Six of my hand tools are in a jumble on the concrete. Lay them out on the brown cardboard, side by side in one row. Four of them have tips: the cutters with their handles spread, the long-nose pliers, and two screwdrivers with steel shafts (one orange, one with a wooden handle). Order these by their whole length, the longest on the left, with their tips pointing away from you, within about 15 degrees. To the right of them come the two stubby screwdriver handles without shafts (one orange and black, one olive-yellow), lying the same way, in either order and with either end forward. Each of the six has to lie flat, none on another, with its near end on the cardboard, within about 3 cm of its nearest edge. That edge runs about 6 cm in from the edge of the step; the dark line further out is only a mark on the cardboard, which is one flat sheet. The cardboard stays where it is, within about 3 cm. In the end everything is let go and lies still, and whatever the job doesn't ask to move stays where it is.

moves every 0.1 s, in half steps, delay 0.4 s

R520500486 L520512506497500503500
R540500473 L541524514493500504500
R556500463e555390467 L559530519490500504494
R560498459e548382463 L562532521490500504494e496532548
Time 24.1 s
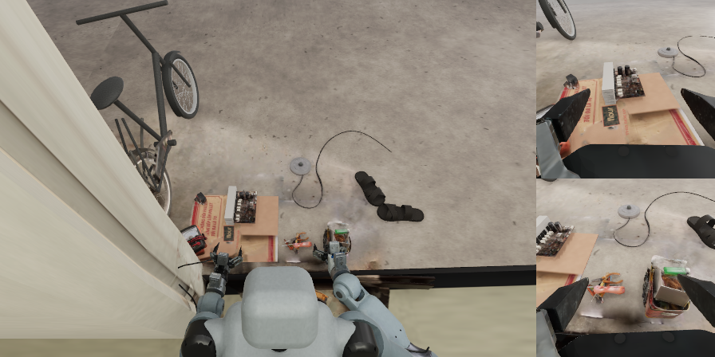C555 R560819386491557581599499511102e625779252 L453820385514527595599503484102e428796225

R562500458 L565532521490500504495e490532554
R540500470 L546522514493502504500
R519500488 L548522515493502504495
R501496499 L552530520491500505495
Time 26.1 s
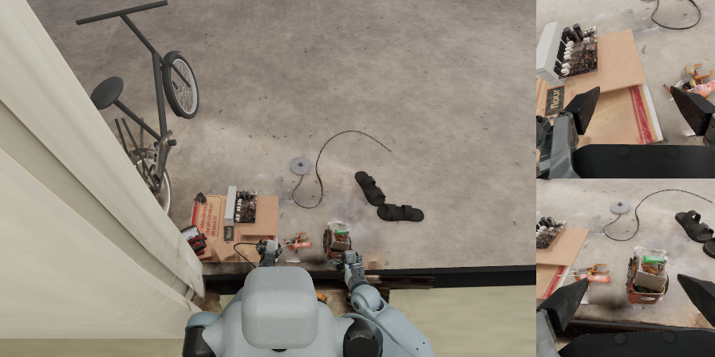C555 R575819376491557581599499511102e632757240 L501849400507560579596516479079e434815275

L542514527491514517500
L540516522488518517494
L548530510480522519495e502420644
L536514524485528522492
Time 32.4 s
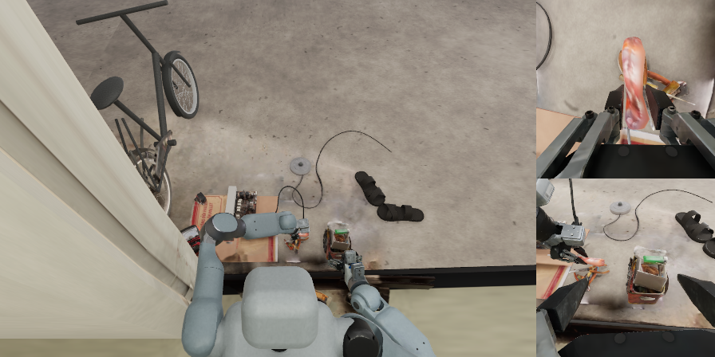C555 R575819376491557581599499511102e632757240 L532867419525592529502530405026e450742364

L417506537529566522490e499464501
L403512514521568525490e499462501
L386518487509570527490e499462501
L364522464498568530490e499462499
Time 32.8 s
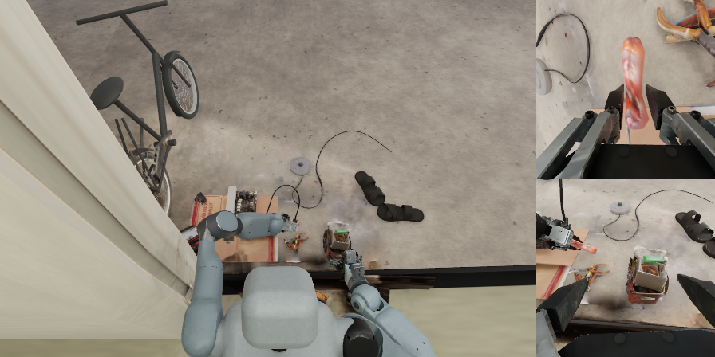C555 R575819376491557581599499511102e632757240 L520868435531583546462555426026e449736364

L337520450491560534490e499462499
L316514437482552536490e499464499
L307502427475544538490e499466499
L301488427471536536490e500470497
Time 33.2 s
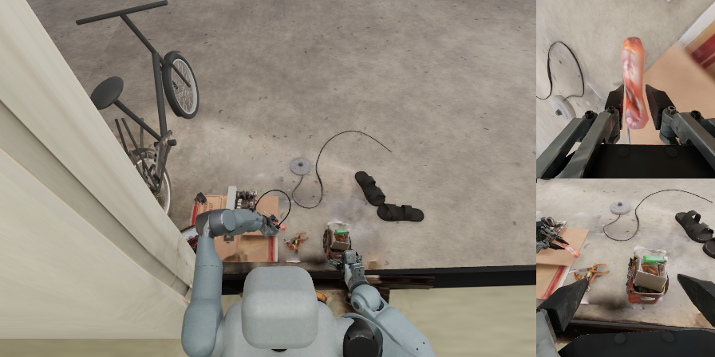C555 R575819376491557581599499511102e632757240 L500872432538586533423550460026e449729364

L311476431469528535490e500474497
L325466440474520533490e500478497
L360460454479512528490e500478497
L393466463484506521490e500484497
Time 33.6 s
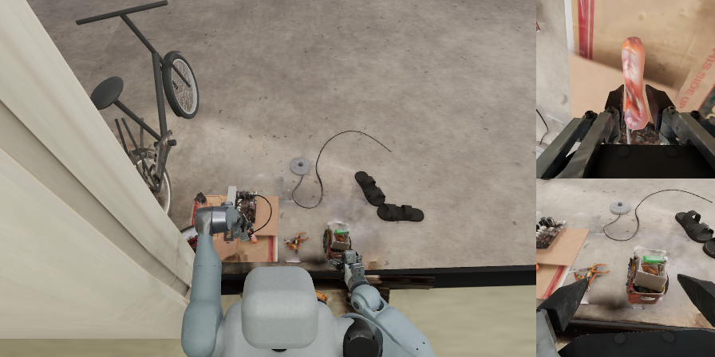C555 R575819376491557581599499511102e632757240 L462873416523597506404523484026e449722364

L440478477488504511490e500492500
L475490491496502504490e500498500
L494498503
L499500501
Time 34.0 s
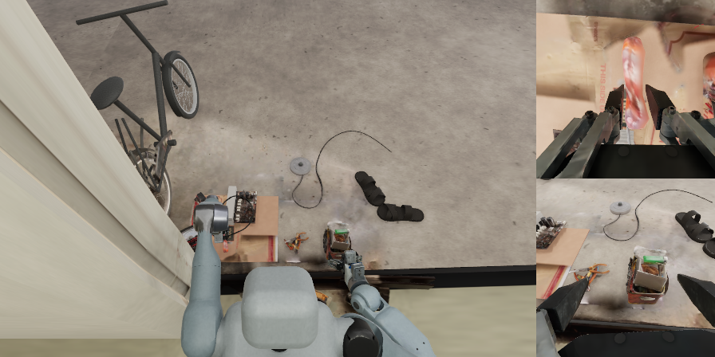C555 R575819376491557581599499511102e632757240 L432866405503599488400502492026e449718364

hold
hold
L500512500
L499524501
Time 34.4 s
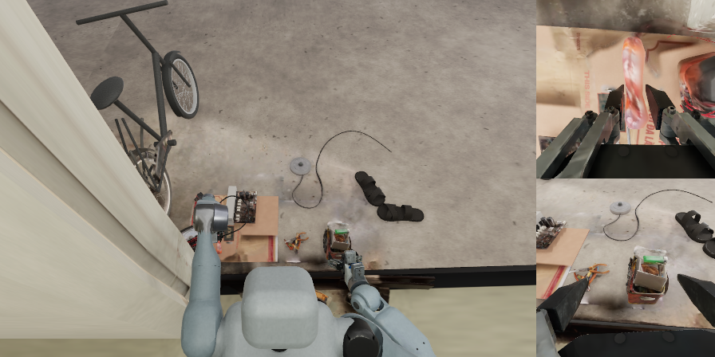C555 R575819376491557581599499511102e632757240 L429865404501599486400500493026e449718364

L499548501e463538502
L499566501e452554502
L507550502
L508538503
L500538508e469536496
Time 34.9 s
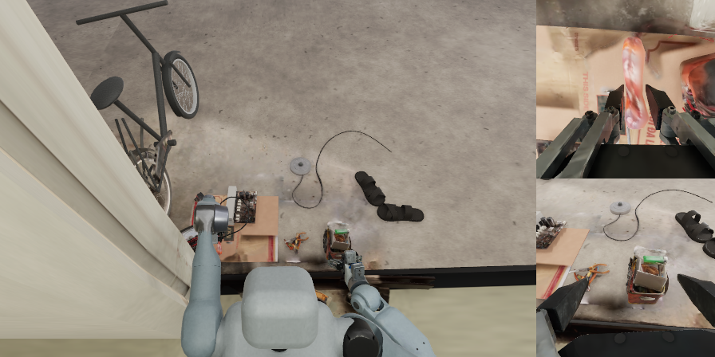C555 R575819376491557581599499511102e632757240 L428870404500599486400499494026e447721364

L499540501e459538495
L502538496
L503530489
L503524483
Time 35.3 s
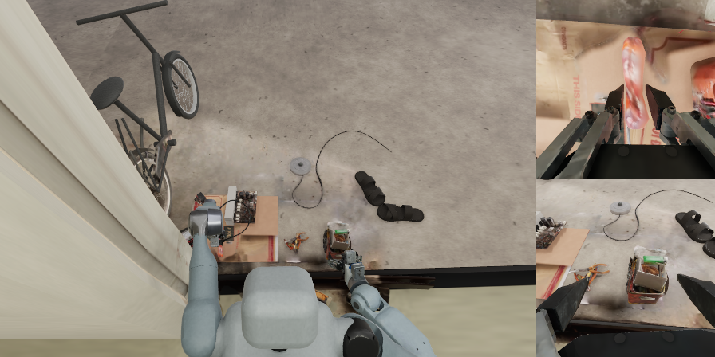C555 R575819376491557581599499511102e632757240 L429879404500599487400500494026e441729364

L502516482496500501514e475514494
L502514479496500501514e473510495
L505510482496500498512
L506502497
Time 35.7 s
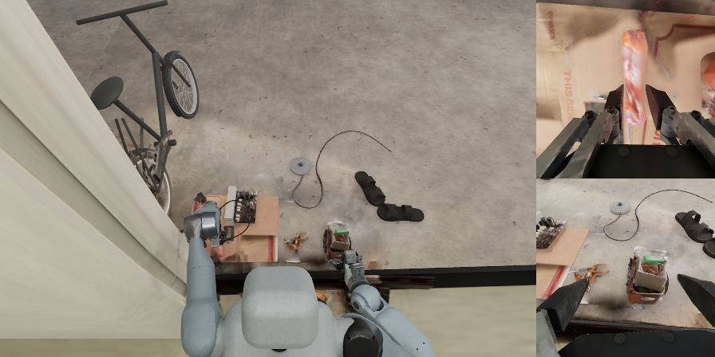C555 R575819376491557581599499511102e632757240 L428883406501599488400500493026e437734363

hold
hold
hold
L500484500
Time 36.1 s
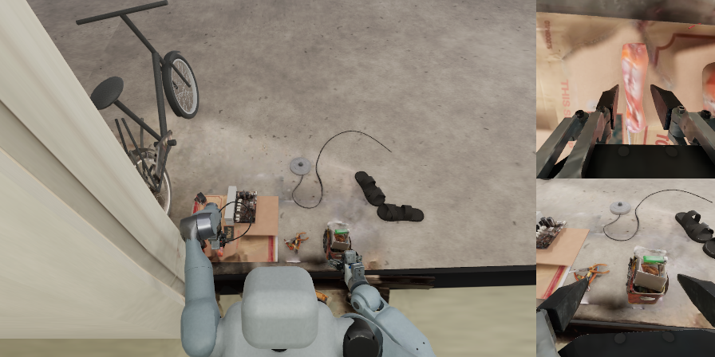C555 R575819376491557581599499511102e632757240 L429885404500599486400499493039e434734363

L500468500
L499432501
L496406498e473412489
L497434500e475440491
L504478499
L503504489
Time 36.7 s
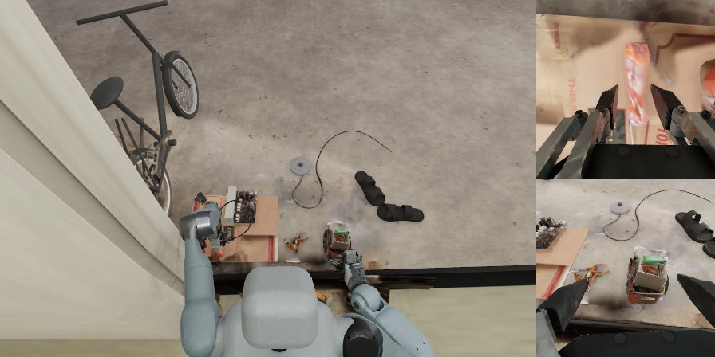C555 R575819376491557581599499511102e632757240 L429878404501599486400500494039e433730362

L499502496
hold
hold
hold
